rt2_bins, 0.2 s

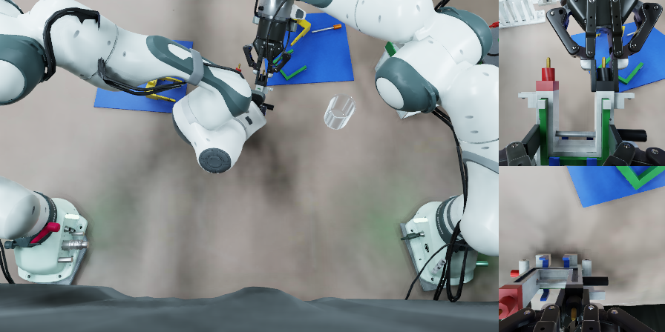R 395 -37 109, -73 17 -66, -24 -97 1, 21. L 346 12 88, 73 -17 -66, -25 -97 -2, 77. Camera -172 1 1146, 29 0 -96, 1 -100 1

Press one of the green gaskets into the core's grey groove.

0 128 128 128 128 128 128 255 129 128 128 130 135 129 147
